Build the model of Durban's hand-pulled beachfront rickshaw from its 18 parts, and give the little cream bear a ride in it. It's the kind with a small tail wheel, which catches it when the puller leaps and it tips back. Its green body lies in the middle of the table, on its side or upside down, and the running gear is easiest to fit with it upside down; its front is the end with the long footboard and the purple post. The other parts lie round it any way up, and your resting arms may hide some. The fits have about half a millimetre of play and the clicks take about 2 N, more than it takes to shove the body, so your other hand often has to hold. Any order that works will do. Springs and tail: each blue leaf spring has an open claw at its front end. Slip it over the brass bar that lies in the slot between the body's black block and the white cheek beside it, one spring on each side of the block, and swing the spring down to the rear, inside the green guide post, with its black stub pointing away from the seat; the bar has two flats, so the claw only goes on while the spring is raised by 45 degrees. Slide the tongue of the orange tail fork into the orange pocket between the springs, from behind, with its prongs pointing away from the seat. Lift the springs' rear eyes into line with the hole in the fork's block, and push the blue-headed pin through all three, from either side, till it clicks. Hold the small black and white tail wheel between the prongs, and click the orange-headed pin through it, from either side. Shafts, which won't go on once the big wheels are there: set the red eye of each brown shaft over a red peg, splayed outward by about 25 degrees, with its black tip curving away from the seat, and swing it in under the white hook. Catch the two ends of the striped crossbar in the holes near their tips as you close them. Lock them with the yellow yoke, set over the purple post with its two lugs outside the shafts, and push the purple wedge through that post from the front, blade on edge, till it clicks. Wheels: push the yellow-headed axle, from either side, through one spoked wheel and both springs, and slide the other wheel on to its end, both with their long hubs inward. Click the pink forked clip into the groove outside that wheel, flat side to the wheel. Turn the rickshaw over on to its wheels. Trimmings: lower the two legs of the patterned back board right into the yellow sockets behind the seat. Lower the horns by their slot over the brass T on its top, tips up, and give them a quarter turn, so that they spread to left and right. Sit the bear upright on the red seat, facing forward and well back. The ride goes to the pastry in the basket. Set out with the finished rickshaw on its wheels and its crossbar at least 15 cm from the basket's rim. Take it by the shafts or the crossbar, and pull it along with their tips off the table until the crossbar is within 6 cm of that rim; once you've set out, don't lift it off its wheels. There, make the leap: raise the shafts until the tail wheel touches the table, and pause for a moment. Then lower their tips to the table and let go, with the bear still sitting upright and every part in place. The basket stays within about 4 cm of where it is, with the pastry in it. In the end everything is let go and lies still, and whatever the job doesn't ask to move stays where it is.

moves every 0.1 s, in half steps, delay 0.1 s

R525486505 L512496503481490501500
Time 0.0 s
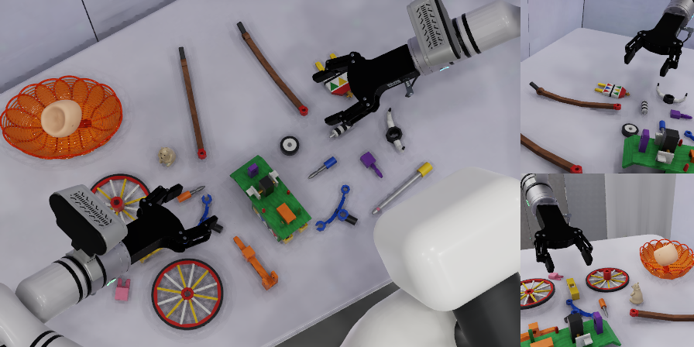C570 R527774374415548479477502597064e605721341 L482775335564551558572488431065e474722263

R549472512 L526490503462482501500
R568462519 L551492504448474502500
R572460519 L558498504436464502500
R560468516 L561500506438458508500e561512526
R546476513 L560504507440456512500e539502525
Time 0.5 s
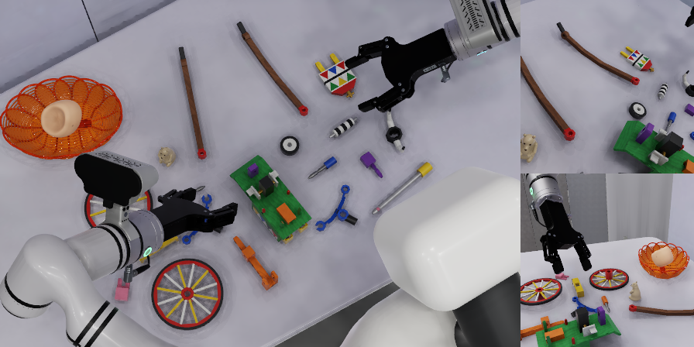C570 R540767377415548479477502597064e611719342 L489774336549574545587465464065e486726267

R524486507 L559510506443452515500
R510496503 L552514507445448519500
L551516508452446523500
L549522507454446527500
L543522509463454527500
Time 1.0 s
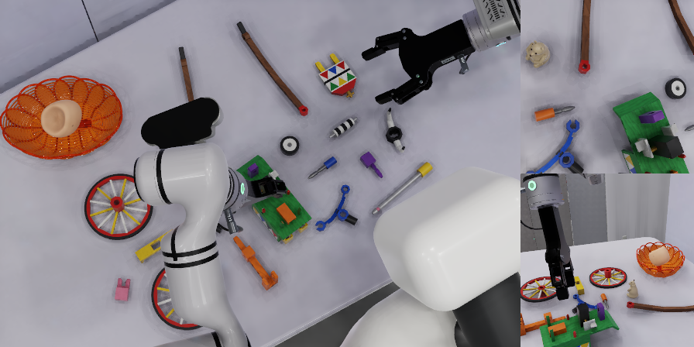C570 R544765378415548479477502597064e614718343 L503778338520596518592475530065e491723276

L535520511472460525500
L528516512482470519500
L523514509487480515500
L513508505493490508500
L505500503
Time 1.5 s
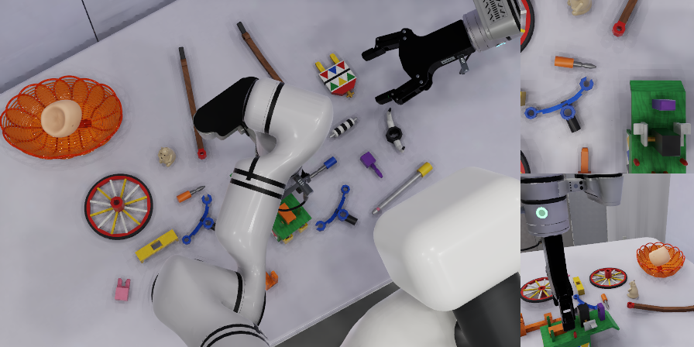C570 R544765378415548479477502597064e614718343 L510783339501600500580499560065e493714290

hold
hold
L493518512
L484534523499502502500
L487534518
L495526509e484490504
